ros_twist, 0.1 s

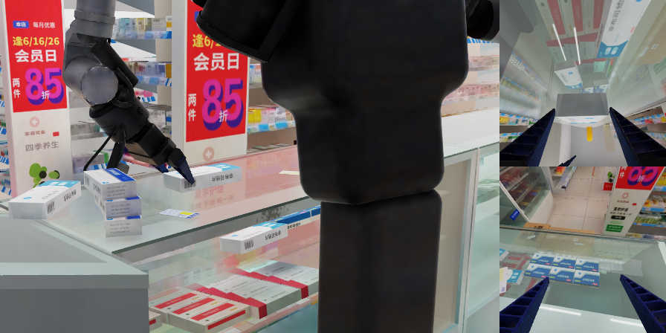R 345 -411 210, 77 32 -55, 39 -92 1, 103. L 318 183 25, 11 -62 -78, 98 18 0, 82. Camera -759 676 297, 83 -51 -21, -53 -85 0

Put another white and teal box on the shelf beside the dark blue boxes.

right_twist: {linear: {x: 0.000, y: 0.000, z: 0.000}, angular: {x: 0.00, y: 0.00, z: 0.00}}
right_gripper: {position: 0.103}
left_twist: {linear: {x: -0.002, y: -0.002, z: -0.005}, angular: {x: 0.04, y: 0.01, z: -0.04}}
left_gripper: {position: 0.070}
